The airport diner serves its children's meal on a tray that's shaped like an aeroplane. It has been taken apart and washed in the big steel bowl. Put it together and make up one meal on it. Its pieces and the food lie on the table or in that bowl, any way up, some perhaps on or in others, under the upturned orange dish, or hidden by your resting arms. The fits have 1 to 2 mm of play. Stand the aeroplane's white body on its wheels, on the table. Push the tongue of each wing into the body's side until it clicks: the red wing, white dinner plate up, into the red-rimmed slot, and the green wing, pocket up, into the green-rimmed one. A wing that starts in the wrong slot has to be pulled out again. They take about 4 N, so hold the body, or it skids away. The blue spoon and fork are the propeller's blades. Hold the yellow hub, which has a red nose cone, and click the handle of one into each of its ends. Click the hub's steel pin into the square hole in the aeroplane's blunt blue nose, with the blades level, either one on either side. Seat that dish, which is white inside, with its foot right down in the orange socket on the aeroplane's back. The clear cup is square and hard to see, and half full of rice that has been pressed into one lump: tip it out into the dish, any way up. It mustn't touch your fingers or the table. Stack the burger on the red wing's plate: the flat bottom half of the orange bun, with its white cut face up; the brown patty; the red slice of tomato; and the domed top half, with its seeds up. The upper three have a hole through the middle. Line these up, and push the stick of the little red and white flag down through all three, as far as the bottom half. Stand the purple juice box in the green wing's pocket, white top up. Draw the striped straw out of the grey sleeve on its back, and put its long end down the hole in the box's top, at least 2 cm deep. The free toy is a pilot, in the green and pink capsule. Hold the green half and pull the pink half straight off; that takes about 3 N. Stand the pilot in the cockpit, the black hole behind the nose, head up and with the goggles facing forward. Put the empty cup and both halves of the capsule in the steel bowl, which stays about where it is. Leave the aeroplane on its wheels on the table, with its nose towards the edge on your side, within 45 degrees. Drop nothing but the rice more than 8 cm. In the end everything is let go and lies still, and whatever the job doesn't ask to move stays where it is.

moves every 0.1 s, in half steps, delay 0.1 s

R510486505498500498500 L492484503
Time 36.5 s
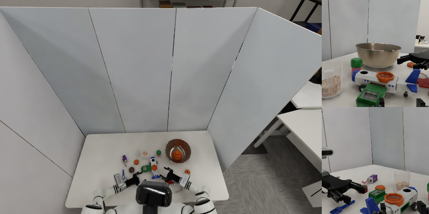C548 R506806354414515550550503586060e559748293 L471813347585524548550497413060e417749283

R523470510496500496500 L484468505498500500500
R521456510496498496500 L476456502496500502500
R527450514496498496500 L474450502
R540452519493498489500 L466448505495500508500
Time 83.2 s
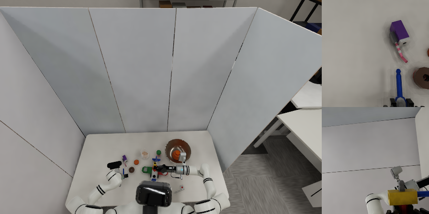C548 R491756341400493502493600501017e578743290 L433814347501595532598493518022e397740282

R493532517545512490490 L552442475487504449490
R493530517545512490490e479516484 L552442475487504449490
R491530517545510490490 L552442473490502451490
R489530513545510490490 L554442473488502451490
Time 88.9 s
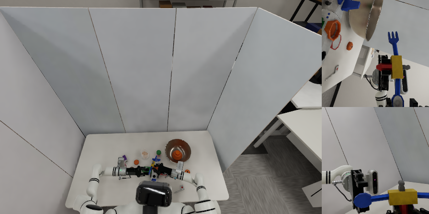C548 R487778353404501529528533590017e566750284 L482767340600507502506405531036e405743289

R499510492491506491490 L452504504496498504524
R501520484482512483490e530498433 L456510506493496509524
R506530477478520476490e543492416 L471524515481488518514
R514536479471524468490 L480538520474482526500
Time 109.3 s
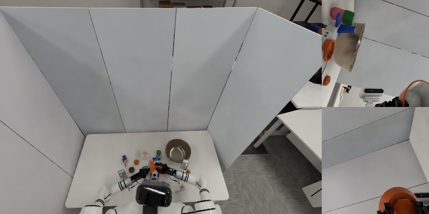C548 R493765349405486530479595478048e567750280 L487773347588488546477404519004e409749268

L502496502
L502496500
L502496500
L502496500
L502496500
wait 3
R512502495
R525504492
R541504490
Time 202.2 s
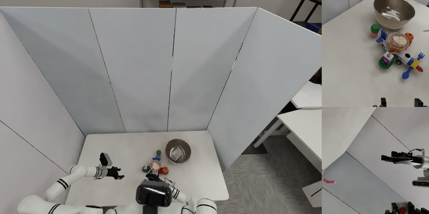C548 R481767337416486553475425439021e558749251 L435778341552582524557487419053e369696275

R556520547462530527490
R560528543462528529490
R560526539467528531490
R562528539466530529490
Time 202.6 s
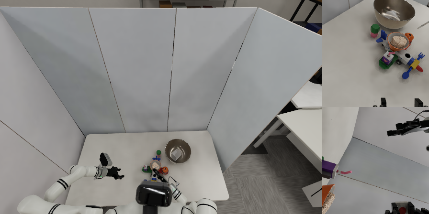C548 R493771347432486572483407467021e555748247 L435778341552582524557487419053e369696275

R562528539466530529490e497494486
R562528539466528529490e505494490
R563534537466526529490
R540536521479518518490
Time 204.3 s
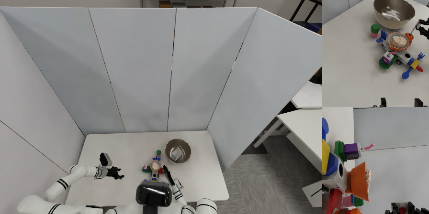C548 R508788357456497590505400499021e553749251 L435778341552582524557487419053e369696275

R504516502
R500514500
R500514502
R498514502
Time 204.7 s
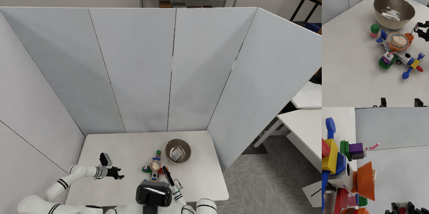C548 R508791357456497590505400499021e555750254 L435778341552582524557487419053e369696275

R498512502e510504519
R498510502e512504519
R504510504
R500510500
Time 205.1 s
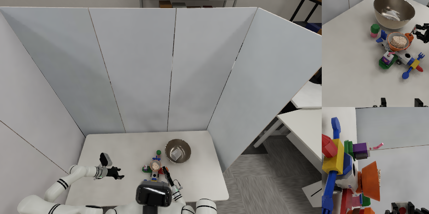C548 R508794357456497590505400499021e555751258 L435778341552582524557487419053e369696275

R498510500
R500508502
hold
hold
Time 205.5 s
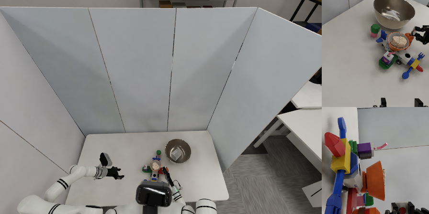C548 R508796357456497590505400499021e555752260 L435778341552582524557487419053e369696275

hold
hold
R500500500500502500516
R500500500500502500516
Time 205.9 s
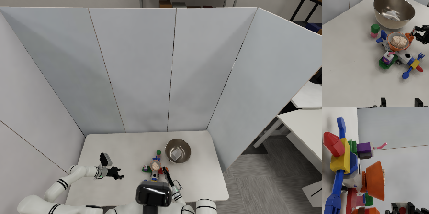C548 R508796357456497590505400499022e555752260 L435778341552582524557487419053e369696275

R500500500498500500513
hold
hold
hold
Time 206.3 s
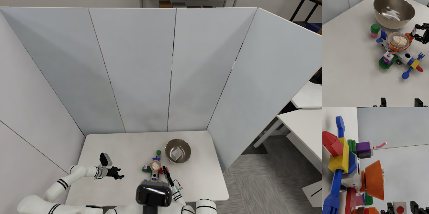C548 R508796357457497590505400500036e555752260 L435778341552582524557487419053e369696275

hold
hold
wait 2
R507500487 L524510520502496500500
R512502475 L550520540502492502500
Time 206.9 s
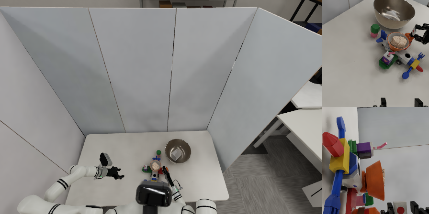C548 R508796357457498590505400500036e555751260 L435778341552582524557487419053e369696275

R519502464 L580518561506494501500
R522502458 L595514574510494501500
R526502456 L603502579510494501500
R524502458498502500500 L605492579510494503500
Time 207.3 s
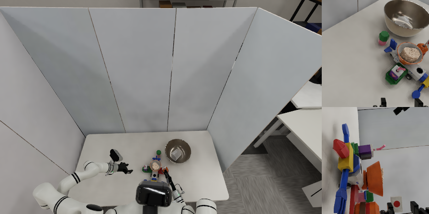C548 R512796349456497590505400500036e557750254 L450783354548582530565489425053e375703291

R525500468488502503500 L604490581510494503500
R528492479481502508500e545468444 L605494575508494503500e584548585
R534492493470506507500e555458439 L605500573506492501500e595550576
R539494505463508509500 L609504573506492501500
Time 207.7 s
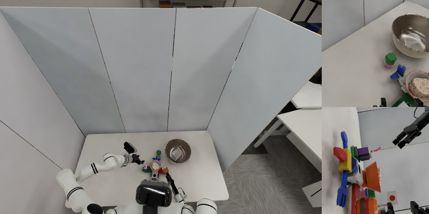C548 R515795344457505590510401510036e563745246 L469782371543582538572495430053e389710309

R535488511457506512500 L605516571506492501500
R535488515453506512500 L606524567506494501500
R533484515451506512500 L593544554504494502500
R532486517451506512500 L584558545504494502500
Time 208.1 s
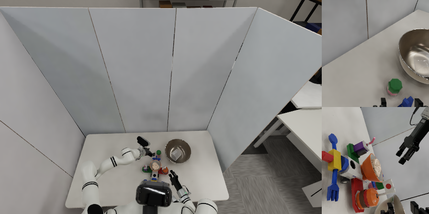C548 R522791347460529587521411540036e574737238 L487786387538581545577499436053e410717320

R528484518451506512500 L550572522e574544494
R526482518451504514500 L530572503e545544482
R521480516453504514500e582486583 L510562495
R521480516453502512500 L505544493
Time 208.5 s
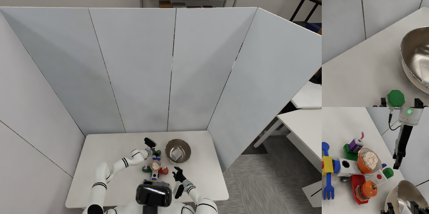C548 R528788351460554574534434567036e586732245 L496800392537580547578501438053e424724320

R526478522455500510500 L504522498
R524480520455502512500 L502508496
R526480520455502512500 L500502498
R528478522453502512500
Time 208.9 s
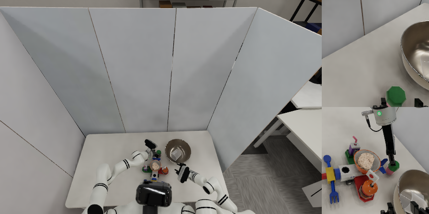C548 R533785355455572553542465584036e602723268 L496803391537580547578500438053e426726319

R530474525453506512500
R528472526453506514500
R522476520459504514500
R514476519467504511500
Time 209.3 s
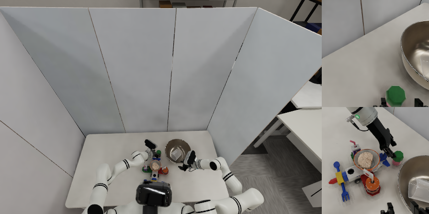C548 R539781358449581527547500588036e606711289 L496804391537580547578500438053e426726319

R507484511477502508500
R503486512484502505500 Le497490506
R501492506492502503500 Le497490506
R496496502 L500494504
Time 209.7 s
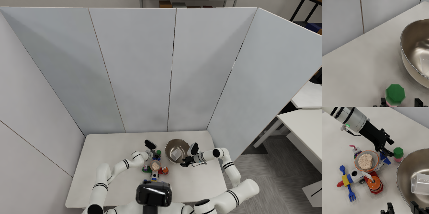C548 R542778361446582516549516586036e604708298 L496804391537580547578500438053e425725320

R496500498
R496498498
hold
hold
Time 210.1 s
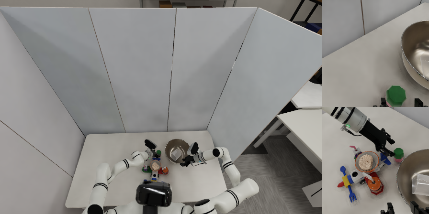C548 R542778361445582515549517586036e604708298 L496804391537580547578500438053e425725320

hold
hold
hold
L511516511
L520532520
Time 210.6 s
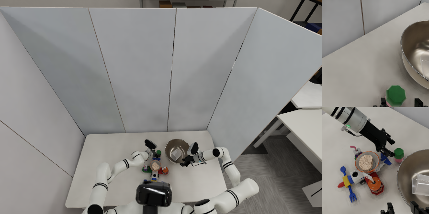C548 R541778361445582515549517586036e604708298 L496804392537580547578501438053e426725320

L524536518
L525530514
L519522510
L516516505
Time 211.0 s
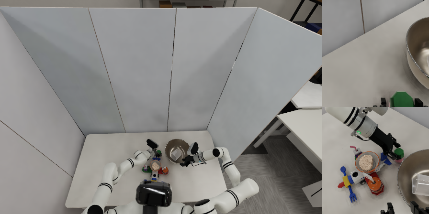C548 R541778361445582515549517586036e604708298 L499811396537580547578501438053e435725320

L510508501
L506504499
L502502500500500498469
L500502500500500498469
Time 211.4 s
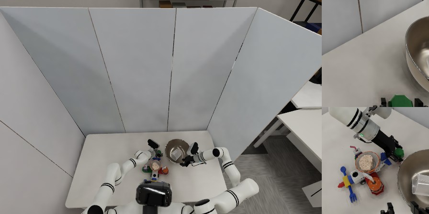C548 R541778361445582515549517586036e604708298 L501812396537580547578500437048e439725320

L498502500500500500480
L498502500498498500484e501492506
L498502500500498500484
L498502500500500500484
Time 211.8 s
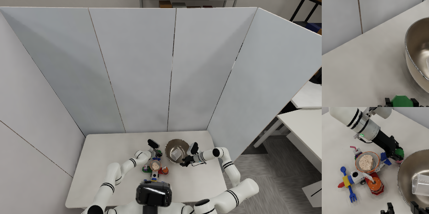C548 R541778361445582515549517586036e604708298 L501812396537580547578500438039e439724320

hold
hold
hold
hold
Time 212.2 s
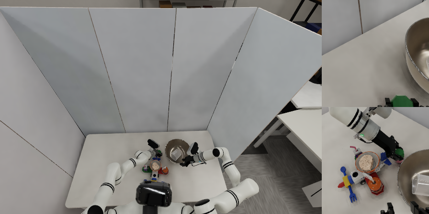C548 R541778361445582515549517586036e604708298 L501812397538580547578500438039e439724320

hold
hold
R475486490494504503515 L498488498
R450470480488506505515 L498474498
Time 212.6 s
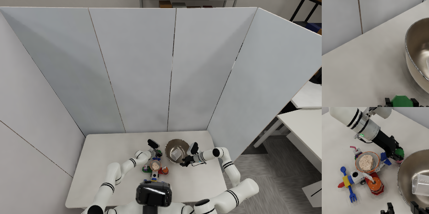C548 R540777360445582515550518585038e604707299 L501812396538580547578499438039e439724320

R427454470486506505510 L498456504
R414446463482510504500 L497448506
R408442462484508505500 L497438506
R410440464484508505500e481488538 L497432506
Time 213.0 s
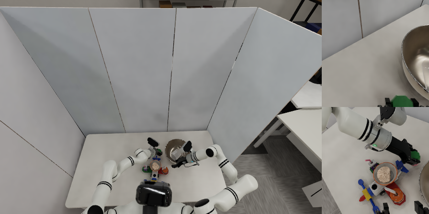C548 R527769355442581510555530578050e603705302 L501805396538580546579499438039e434721322

R410442462482510506500 L498412500495498494490
R406444462484508505500 L497396492491496489490
R406444462484508505500 L493420487484494481490
R406442462482508506500 L488452481478492478490
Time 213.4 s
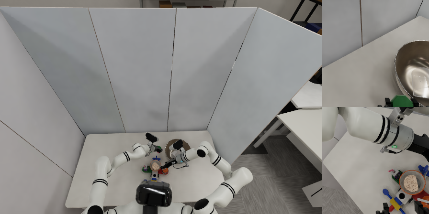C548 R505756346439579504561544566051e597701312 L501787394541581542579491440039e425714326

R419450465486506505500 L483474471471488472490
R431458472490504505500 L487474467467486467490
R454472480492502503500e468498529 L485480463465484465490
R469480487494502503500e476502520 L485482463465484463490
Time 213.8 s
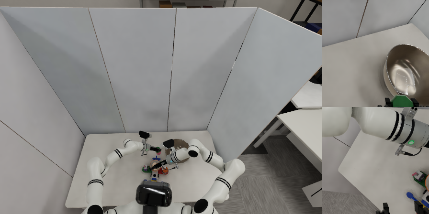C548 R490746339436577499563553557051e590697320 L498781387555578529579463452039e417714324

R485494493 L485486461465486463490
R496498498 L483488463465484465490
L485490463463484465490
L487492463465486463490
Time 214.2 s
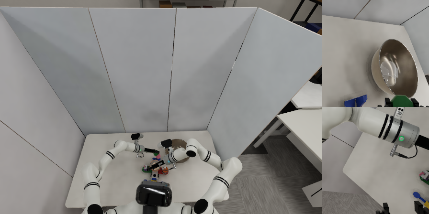C548 R487744338435576498563555555051e588697322 L495779379571568517570434473039e410720319

L489492461465486463490
L489492461463486463490
L489490463465486463490
L491492463465486463490
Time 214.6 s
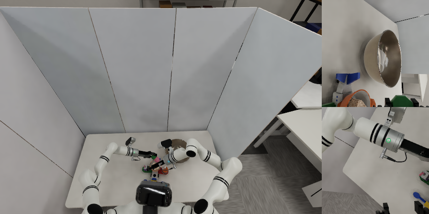C548 R487744338435576498563555555051e588697322 L492778372584554509554416496039e408725314

L489492463465486463490
L489490463465484463490
L489486465465484463490
L489484465465486463490
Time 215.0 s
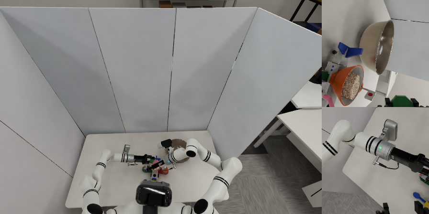C548 R487744338435576498563555555051e588697322 L489776363595530508527408528039e408732307

L489480465465486463490
L487476465465486465490
L485474467465484465490
L485470467467484463490
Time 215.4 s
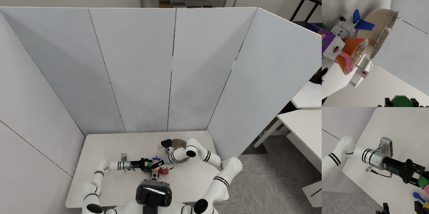C548 R487744338435576498563555555051e588697322 L486773356599508512500415553039e409738300

L485468465467484463490
L485468467467484463490
L481470468467484465490
L483470467467484465490
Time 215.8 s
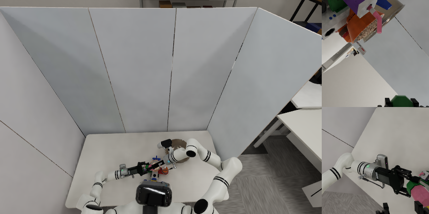C548 R487744338435576498563555555051e588697322 L483767348596487523474435572039e409745287

L481470468467484465490
L483472465465484463490
L484476473471486468490
L486480477476488474490
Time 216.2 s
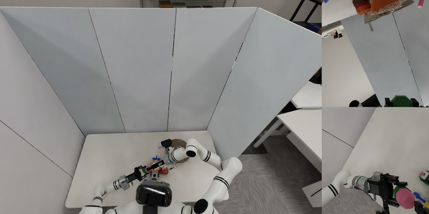C548 R487744338435576498563555555051e588697322 L480762341588472538454464581039e412750271

L489484485484490483490
L493490491489492489490
L496494498495496492490
L498496502e490496499
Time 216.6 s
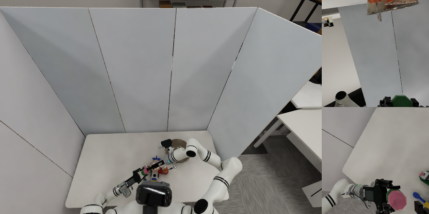C548 R487744338435576498563555555051e588697322 L478759337583467546446479582039e415751261

L498496504e488496501
L494496505
L496498504
L498498504
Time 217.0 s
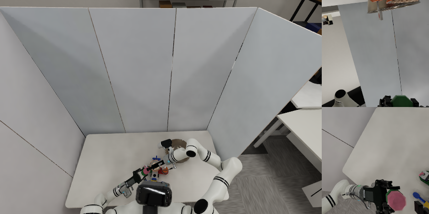C548 R487744338435576498563555555051e588697322 L478759337582466546446480582039e414750262

hold
hold
hold
hold
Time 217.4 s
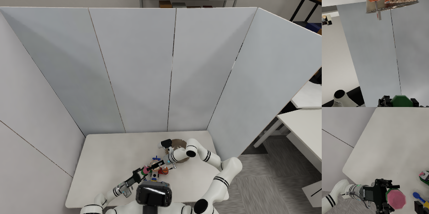C548 R487744338435576498563555555051e588697322 L478759338582466546446480581039e414750262

R486520499502502502500
R472538498502504504500
R465538495
R468530497
R474520498
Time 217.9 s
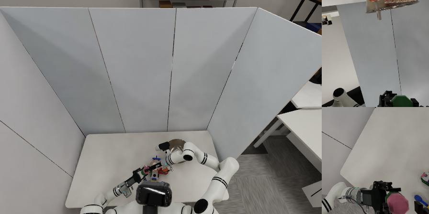C548 R482751338435576500563555555051e586701323 L478759338582466546446480581039e414750262

R482512500
R488506499
R494502499
R496500500500500500469
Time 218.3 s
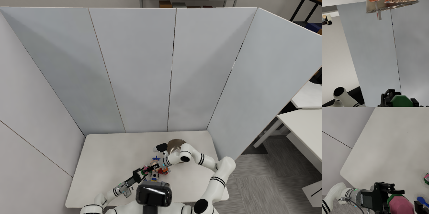C548 R480754338434575500563555555051e584703324 L478759338582466546446480581039e414750262

R498500500500500500469
R498498500500500502479
R498500500500500502485
R498500500500500500484
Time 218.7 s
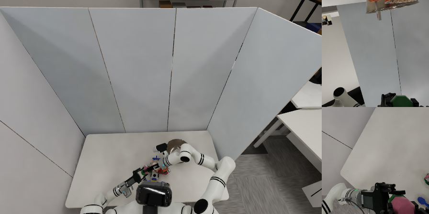C548 R479754338434575500563555555036e583703324 L478759338582466546446480581039e414750262

R500500500500500500484
hold
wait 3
R504494502
R508488501
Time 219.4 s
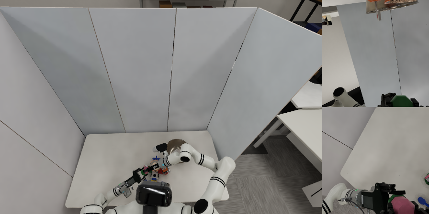C548 R479754338434575500563555555036e584703324 L478759338582466546446480581039e414750262

R512484505
R512482505
R519476506
R523470508
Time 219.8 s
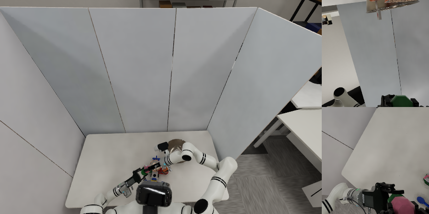C548 R481750338434575500563555555036e585701323 L478759338582466546446480581039e414750262

R525470508
R525472506
R514484505
R506496503
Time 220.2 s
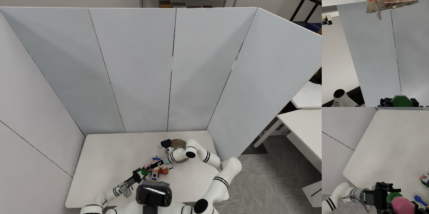C548 R486744339434575500563555555036e588698322 L478759338582466546446480581039e414750262

hold
hold
R509508531506502497490
R517518561512504495490
R526528586517508490490
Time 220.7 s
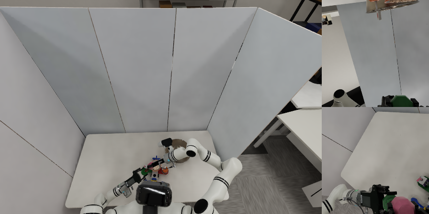C548 R487745344435576503564553556036e588698322 L478759338582466546446480581039e414750262

R529532598519510490490
R535538601519510488490
R543544597517510486490
R550550588515508485490e488520505
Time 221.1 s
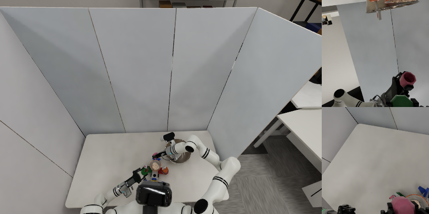C548 R495753364442580517571539558036e587699323 L478759338582466546446480581039e414750262

R557554581513508483490e486522505
R564564567506508479490
R570566560506508477490
R573568550504508476490
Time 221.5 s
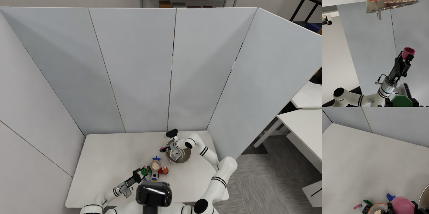C548 R508765380455585527579524556036e585702323 L478759338582466546446480581039e414750262

R576570540502506476490
R577574525498504474490
R580576515494504472490
R580576501492502473490
